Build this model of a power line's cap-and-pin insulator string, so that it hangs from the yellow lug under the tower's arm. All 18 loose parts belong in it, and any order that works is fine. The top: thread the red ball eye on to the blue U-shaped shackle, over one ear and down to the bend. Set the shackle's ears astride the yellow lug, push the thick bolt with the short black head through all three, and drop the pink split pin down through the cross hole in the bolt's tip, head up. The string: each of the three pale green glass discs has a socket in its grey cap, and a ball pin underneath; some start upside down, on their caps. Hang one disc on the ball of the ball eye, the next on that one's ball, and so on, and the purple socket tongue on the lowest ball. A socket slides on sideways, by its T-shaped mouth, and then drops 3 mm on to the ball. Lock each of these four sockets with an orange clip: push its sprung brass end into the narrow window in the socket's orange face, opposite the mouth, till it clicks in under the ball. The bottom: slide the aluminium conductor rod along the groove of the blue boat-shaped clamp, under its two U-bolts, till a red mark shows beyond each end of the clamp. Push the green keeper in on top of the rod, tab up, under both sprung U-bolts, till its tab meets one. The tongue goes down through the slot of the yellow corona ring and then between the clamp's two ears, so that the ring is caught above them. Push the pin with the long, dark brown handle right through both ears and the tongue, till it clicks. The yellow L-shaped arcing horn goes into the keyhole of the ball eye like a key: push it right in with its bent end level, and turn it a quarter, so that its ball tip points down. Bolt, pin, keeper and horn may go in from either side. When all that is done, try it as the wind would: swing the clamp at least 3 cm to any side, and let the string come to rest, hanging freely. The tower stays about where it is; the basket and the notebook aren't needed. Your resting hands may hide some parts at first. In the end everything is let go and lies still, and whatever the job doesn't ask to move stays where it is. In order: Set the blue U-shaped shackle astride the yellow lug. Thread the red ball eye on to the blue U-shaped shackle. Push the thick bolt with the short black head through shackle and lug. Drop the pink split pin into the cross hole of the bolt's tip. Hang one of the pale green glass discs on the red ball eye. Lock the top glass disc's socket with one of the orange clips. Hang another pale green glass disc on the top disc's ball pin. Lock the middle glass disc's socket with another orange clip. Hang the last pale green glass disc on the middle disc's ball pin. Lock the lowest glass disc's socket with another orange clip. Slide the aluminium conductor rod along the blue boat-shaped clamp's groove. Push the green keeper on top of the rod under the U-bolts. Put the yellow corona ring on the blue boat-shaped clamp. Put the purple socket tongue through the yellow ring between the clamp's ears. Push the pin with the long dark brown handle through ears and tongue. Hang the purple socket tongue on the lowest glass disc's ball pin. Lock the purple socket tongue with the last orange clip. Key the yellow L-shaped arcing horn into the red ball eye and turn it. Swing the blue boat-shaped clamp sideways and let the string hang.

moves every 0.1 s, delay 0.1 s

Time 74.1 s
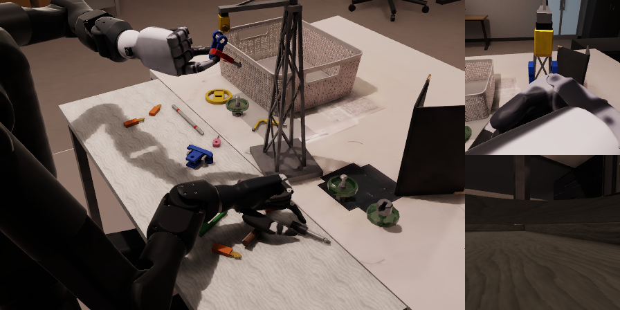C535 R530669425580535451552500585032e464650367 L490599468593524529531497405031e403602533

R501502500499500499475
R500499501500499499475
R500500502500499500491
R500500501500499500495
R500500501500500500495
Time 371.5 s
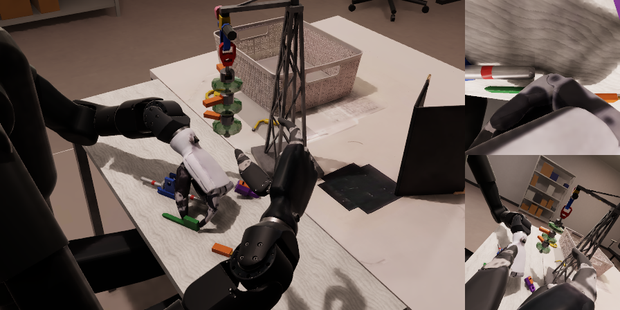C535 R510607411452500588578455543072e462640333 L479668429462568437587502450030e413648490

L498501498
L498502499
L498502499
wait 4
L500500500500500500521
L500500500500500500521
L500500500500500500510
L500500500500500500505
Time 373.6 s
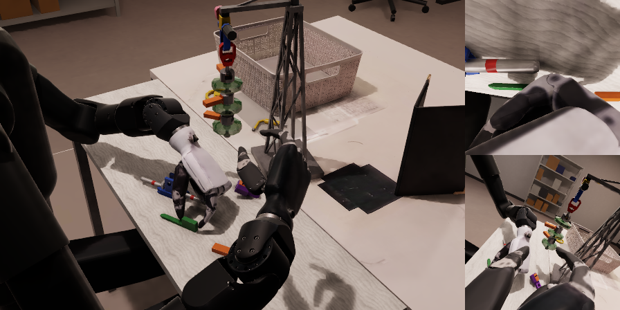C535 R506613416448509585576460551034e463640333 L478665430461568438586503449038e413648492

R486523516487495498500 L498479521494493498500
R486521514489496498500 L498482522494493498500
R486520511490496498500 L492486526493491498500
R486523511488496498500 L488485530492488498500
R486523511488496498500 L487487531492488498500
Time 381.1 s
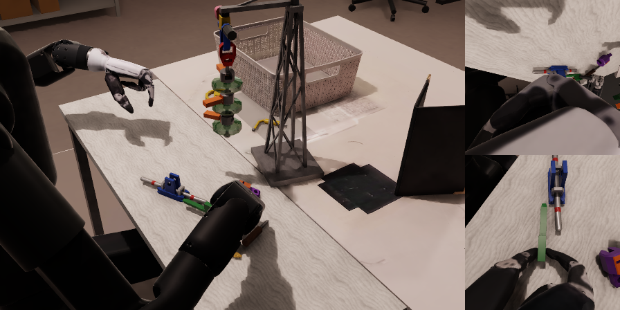C535 R489665435446578530550501586008e469643350 L445644501523558422595470506039e350642512

R509496511501498499496
R509496510e512492507
R508496509e511492505
R503498506
R499498504
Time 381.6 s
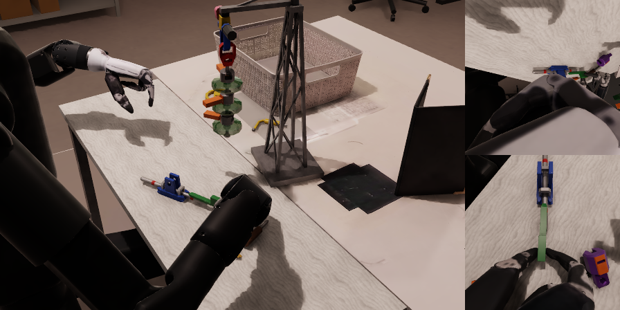C535 R492665440445578530549500587008e473642354 L445644501523558422595470506039e350642512

R495499503
R493499504
R496499503
R498500501
hold
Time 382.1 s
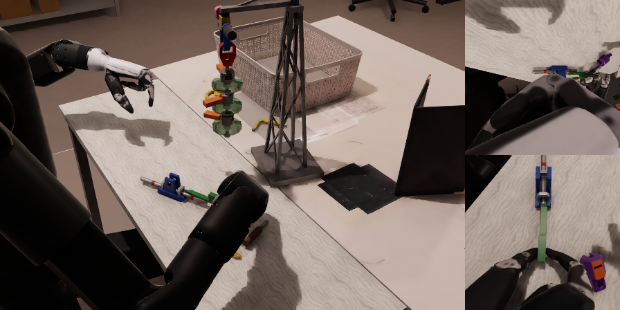C535 R491664441445578530548500588008e473642355 L445644501523558422595470506039e350643512

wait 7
L509498500507501496496
L519496501514501492500
L524493499517502490500
L524491496516504489500
L522489493516505489500e515497508
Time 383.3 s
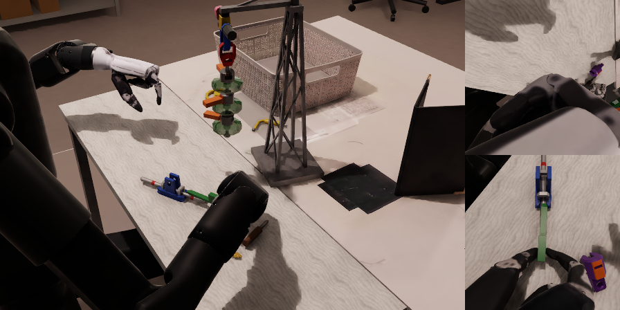C535 R491664441446578530548500588008e473642355 L452644502529571436591460497039e354643513

L521489493516505489500e512493511
L518490490516506490500
L516490490516507490500
L515489488516508489500e511490512
L515489486515508489500e509487514
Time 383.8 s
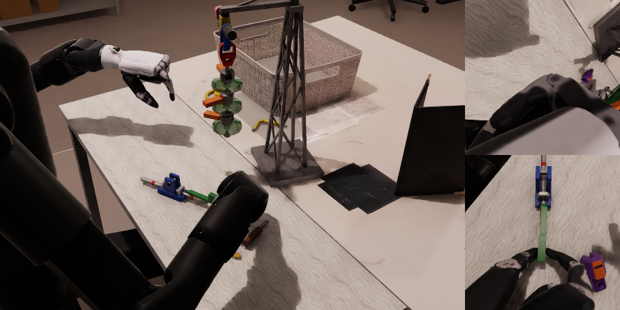C535 R491664441446578530548500588008e473642355 L460640500537579452583448479039e360642515

L512491485516509491500
L512491484516509491500
L512491480515510490500
L512491476514510490500e514488512
L511492473514511491500e514486513
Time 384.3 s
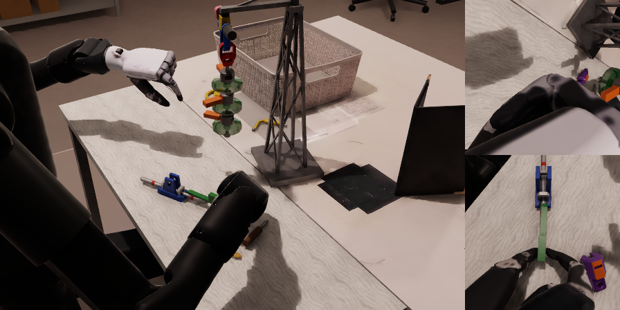C535 R491664441446578530548500588008e473642355 L465637493545583468569445454039e365639519

L509493474515511491500
L508492474514511490500
L507493470513511490500e517491507
L506494469513512490500e517489509
L504493470513512490500
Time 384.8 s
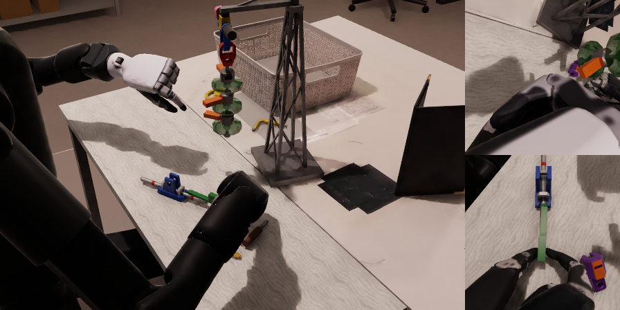C535 R491664441446578530548500588008e473642355 L469635479554582480548450428039e372635523

L505494475512512489500
L504495475511513489500e517490507
L505498476510513489500e517487508
L507499480510513489500
L506503484510513490500
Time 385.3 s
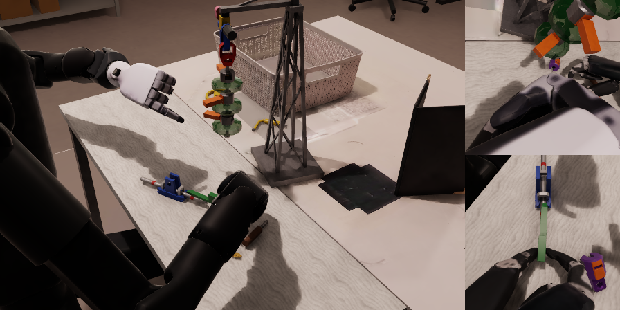C535 R491664441446578530548500588008e473642355 L471634468565574483522459411039e380631525

L505505484509514490500
L502510483509515491500e517484507
L501512484509515492500e519480510
L498514487510516494500
L497515490510515495500
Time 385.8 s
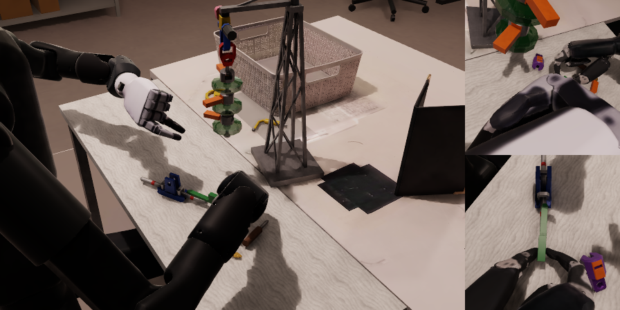C535 R491664441446578530548500588008e473642355 L471639460570567475492473404039e387626527

L495517491510515495500
L492519490510516496500e520480506
L492519493509515498500e520476507
L492517497510513498500
L495513501508510498500
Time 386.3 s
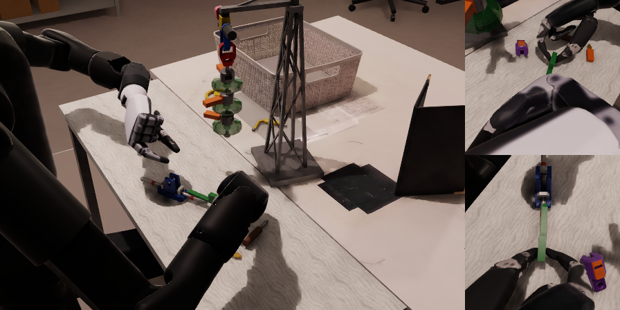C535 R491664441446578530548500588008e473642355 L466649456566568468467489406039e394620529

L497507499504506499500e511485504
L498506499503505499500e512483504
L497506500505505499500
L498506501505505499500
L498505500503505499500
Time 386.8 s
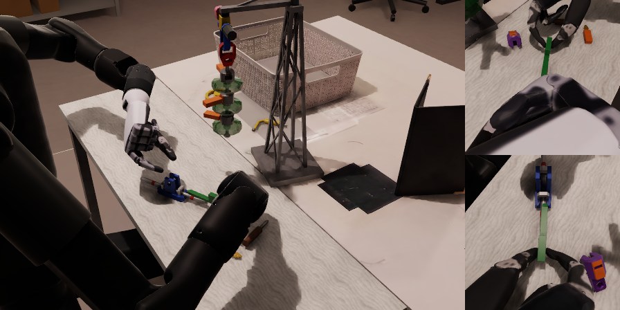C535 R491664441446578530548500588008e473642355 L464653456563570466458495410039e398615530

L498505500503504500500
L498505499503504499500e510488501
L497505498503505499500e511486501
L499503499502503499500
L501499499
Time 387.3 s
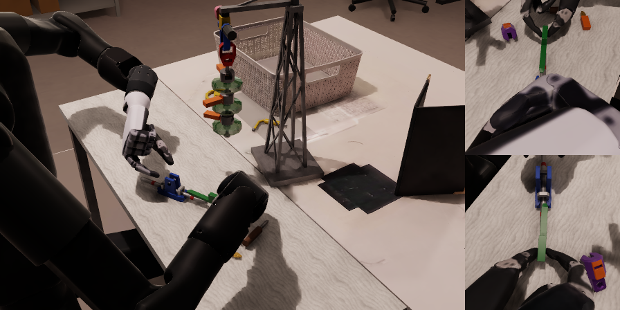C535 R491664441446578530548500588008e473642355 L462656457561572466452499412039e400612531

L501498498
L501498498
L501498499
L501499499
hold
hold
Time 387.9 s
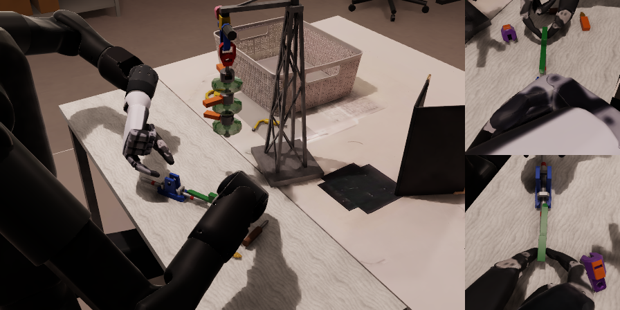C535 R491664441446578530548500588008e473642355 L462655456561571466452499412039e401612530

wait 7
L503504498
L506507496
L506508494500501501500
L503506496
L502505497
L503506498e507497498
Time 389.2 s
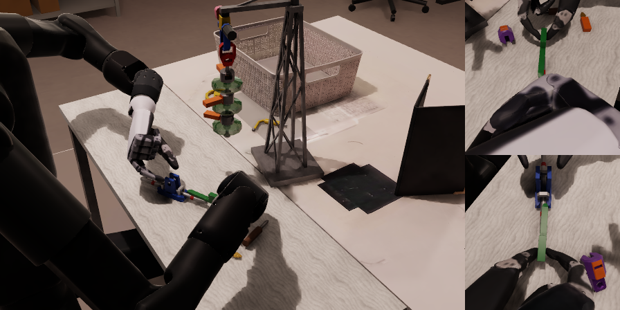C535 R491664441446578530548500588008e473642355 L465658455561571465452499412039e404613529

L504506497e508497497
L504506497
L506504497
L504503498500499500471
L502502499500499500471
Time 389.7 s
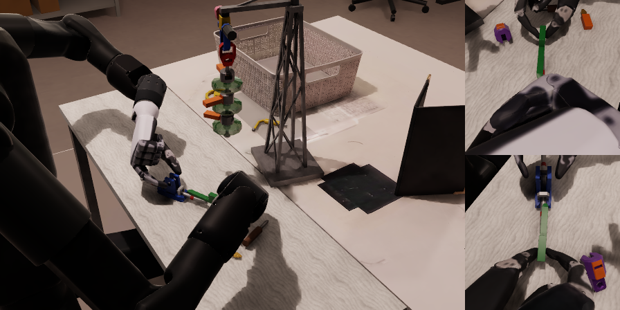C535 R491664441446578530548500588008e473642355 L466660453561571465451499413023e406613528

L500501500500499500490
L500501500500500500493
L500501501500500500493
L500500500500500500493
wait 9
R497500503499498499496 L500500501
R494500505498496497496
R492500506498496498496
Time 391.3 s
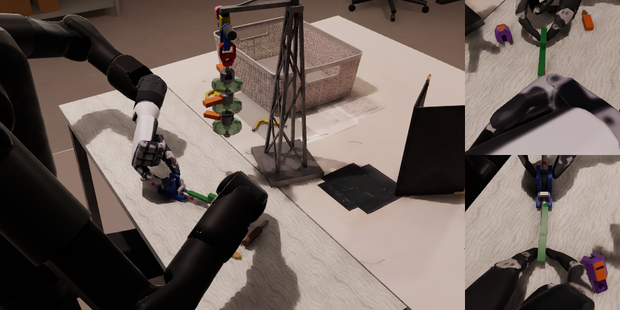C535 R490664442446580528547500588008e473642355 L467660454561571465451499413021e407613527

R492500506
R492500505 L501500500
R491501505 L502499500
R490500505501499501496 L503499500e504494500
R490500505 L504498499500499499490e505494500
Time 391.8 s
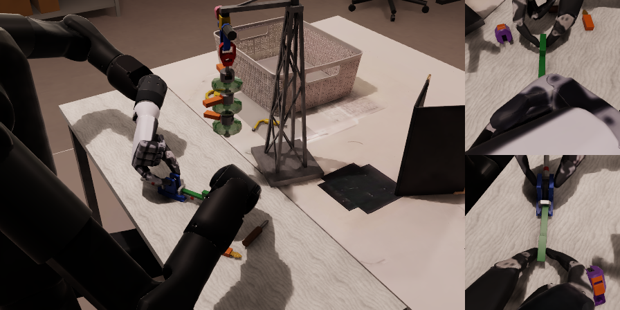C535 R487664443447580526545501589008e473642357 L467660454561571465452499413021e407613527

R490500505501499501496 L504498498
R490499505 L503498498
R490499505501498501496 L503498499
R490499506 L503498499
R490499506 L503498499
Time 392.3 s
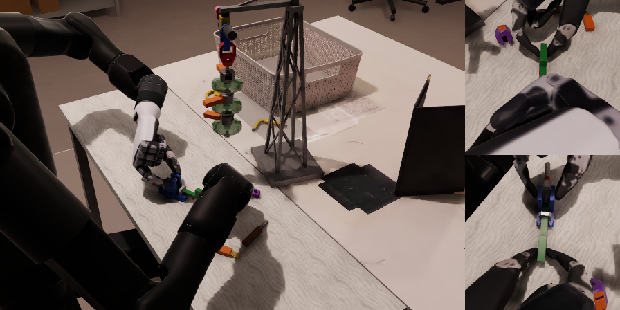C535 R483664445446580526544500590008e471643358 L467660453561571466452499412021e408612527

R489499506 L503498499
R489499506 L502498499499499499490
R489499505 L502499500
R489500505 Le504494500
R489500505 L501499500e504493500
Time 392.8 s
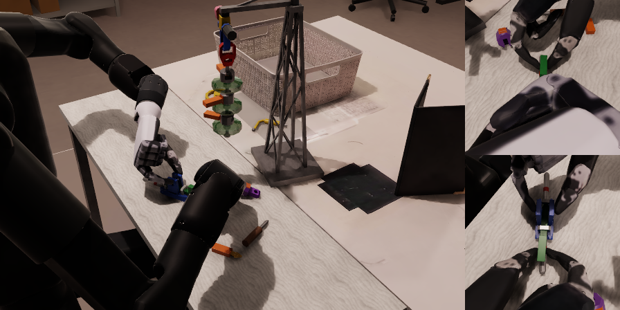C535 R479664448446580527544500590008e470645359 L468660453562570465453498412021e408611527

R489500505
R489499505 L502499500
R488499506501498502496 L502499499
R485499507501498502496 L502498499
R483498508501497502496 L503497499500499499490
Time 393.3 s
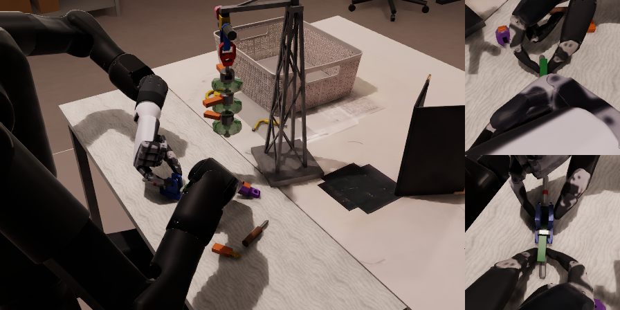C535 R478664449446580527545500589008e469646360 L468660453561571466452499412021e409610527

R482498508502497502496 L504497498
R485498507502497502496e491507509 L505497499
R482497508502496503496e491508510 L506496498499499498490
R479497509502495503496 L507495497
R480497509503495503496 L507495497
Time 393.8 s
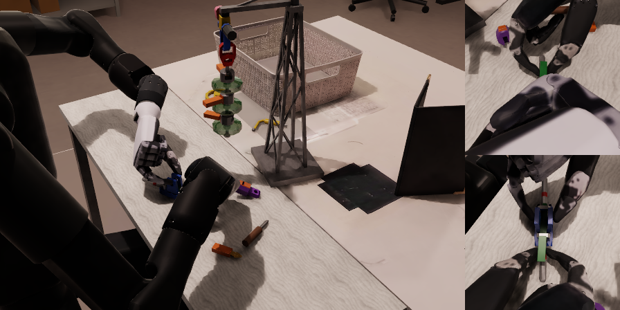C535 R477664449447580527546501589008e468647362 L468660453561571466452499412022e409610527

R478496510503494503496 L508495497499499497490
R475496511503494504496 L509494496499499497490
R475496511503494504496 L509494496499499497490
R475496511503494503496 L509494497499499497490
R500500500500500500496 L500500500500500500490
hold
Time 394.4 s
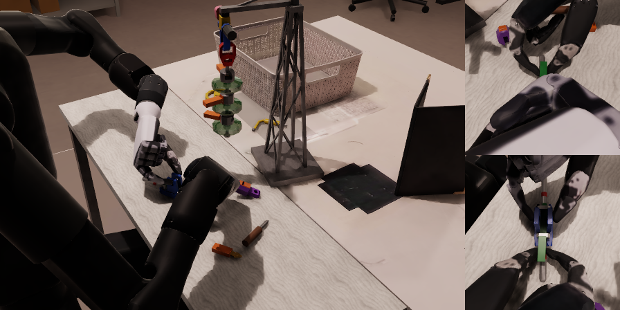C535 R477664449447580527547501588008e467647362 L468660454561571466452500412021e409610527

R497500501
R496500501
R496500501500499501521
R496500501500499501521
R496500501500499500511
R499499501500500500505
L498500501
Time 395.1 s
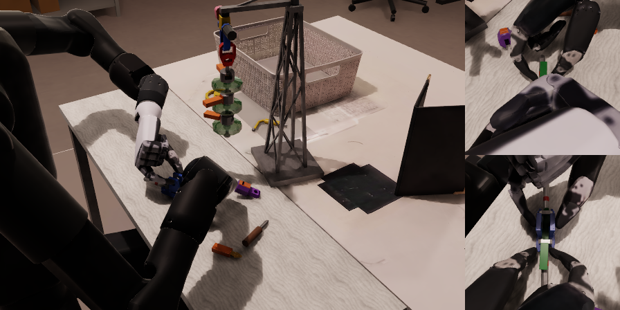C535 R476665450446580526546501589016e467647362 L469660453562571467453500412021e409610527

L498501501
hold
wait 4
R503494499
R505488498
R509481496501500499500
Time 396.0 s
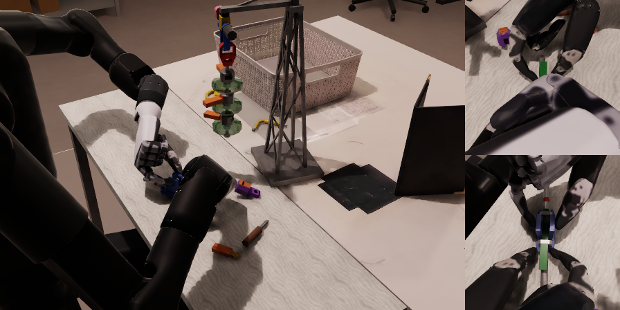C535 R476663450445580526545502589017e468646362 L468660453562571466452500412022e409610527

R512477495
R510485496 L499491500
R506494498 L498482501
R502499499 L485483508
L474488514501498499490
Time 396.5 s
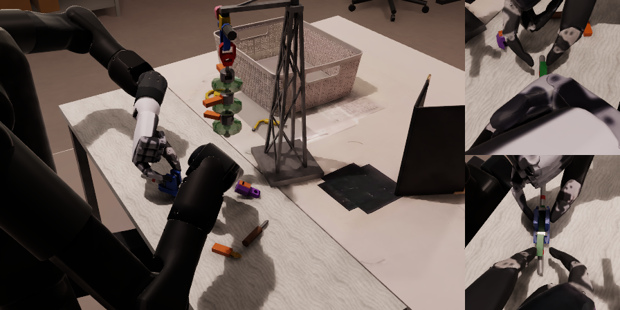C535 R479657449446580527545500589017e471644362 L467657453561571465452499412022e408608529

L476494513
L474495512501497500490
L470495512501497500490
L467493511500498500490
L476489520501495499490
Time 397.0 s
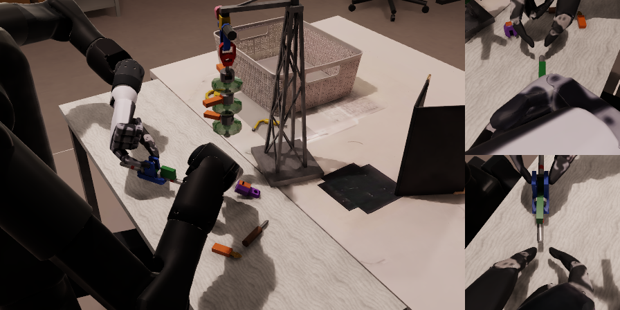C535 R479657449446580527545500589017e471644362 L455652458563570468455500411022e396603535

L484484526501494498490
L502485531500492499490
L518488532499492500490
L525490528500493500490
L529499523501494499490
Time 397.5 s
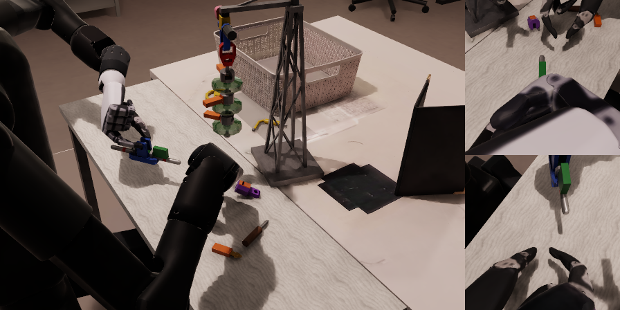C535 R479657449446580527545500589017e471644362 L454647472566571474465498406022e387598538

L532507518501495500490
L530510513500496500490
L527510509500497500490
L524510507500497500490
L520510505
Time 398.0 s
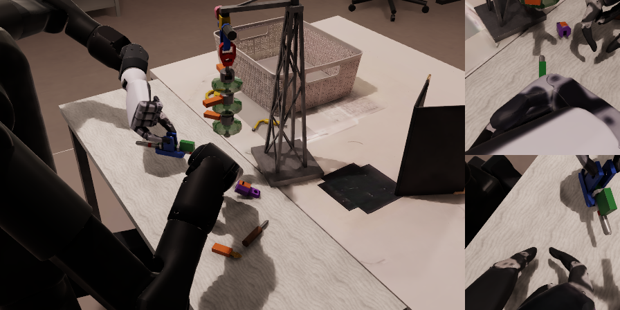C535 R479657449446580527545500589017e471644362 L466652479567572480472499404022e392600537

L513506502500499500490
L508507501
L505508500
L504510500
L503509500
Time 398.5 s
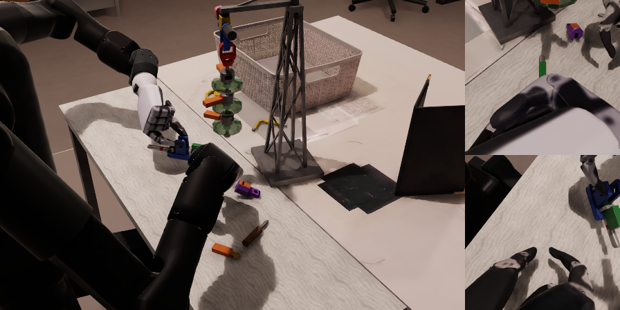C535 R479657449446580527545500589017e471644362 L470655480567571480473499404022e396603535

L502506500500499501490
L500506499
L500508499
L500510499
L501507500
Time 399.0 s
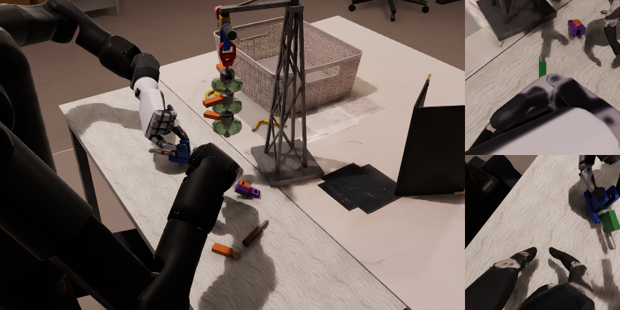C535 R479657449446580527545500589017e471644362 L471658480567572481473499404022e397605534

L500504500
hold
hold
hold
L500501499
L500503499
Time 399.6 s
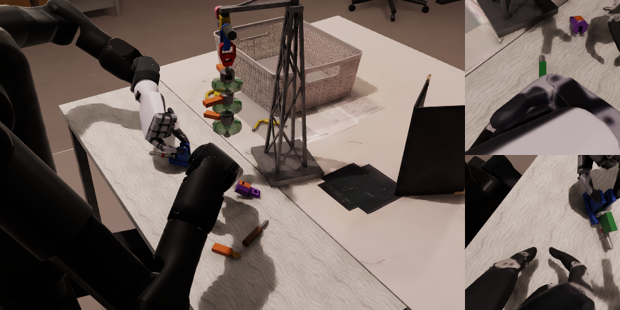C535 R479657449446580527545500589017e471644362 L470659480567572481474499404022e397606534

L501503500
L500504500
L500504499
L499504499
L500504499
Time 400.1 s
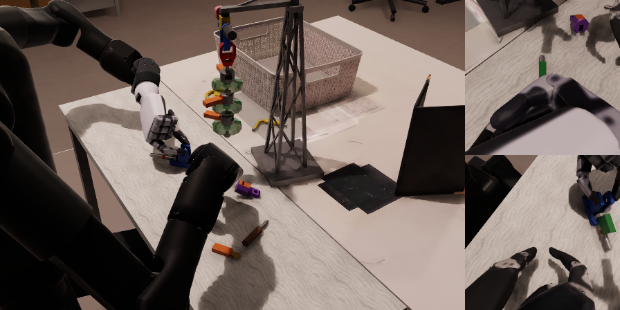C535 R479657449446580527545500589017e471644362 L471660480567572481474499404022e397607534

L500505499
L499504499
L499504500
L499503500
L499503501
L499503501
L499503501
L499503500
L499503500
L499502500
L500500500
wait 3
L500500500500500500521
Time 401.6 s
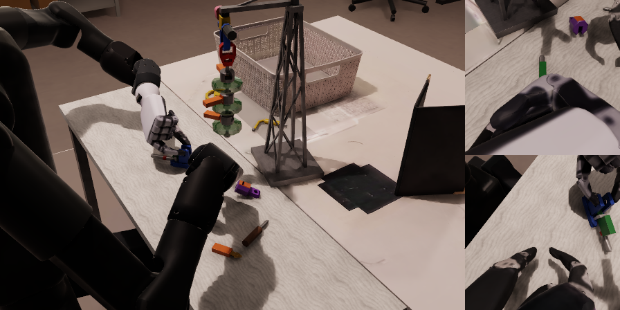C535 R479657449446580527545500589017e471644362 L471660480568571480473499404022e397607533

L500500500500500500521
L500500500500500500511
hold
L501498500
L501498500
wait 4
L497490502
L494481503
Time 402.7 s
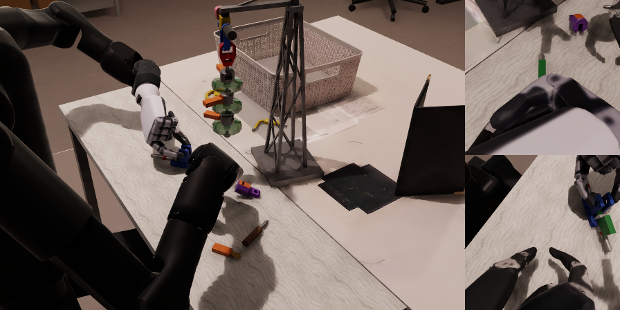C535 R479657449446580527545500589017e471644362 L471661480567571480473499404030e397606534

L500479508499495500540
L510480512498489500540
L518488515497484500540
L522495515497483500525
L521500517497482502514
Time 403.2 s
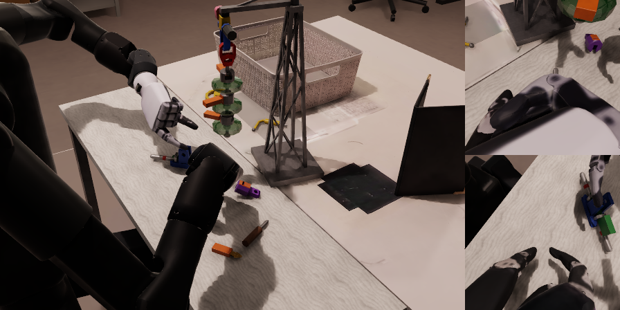C535 R479657449446580527545500589017e471644362 L475653485570571490490496401081e394604535

L519503518496482503505
L517504520496482503500
L516505521497482503500
L513506521497482504500
L512506522496482504500
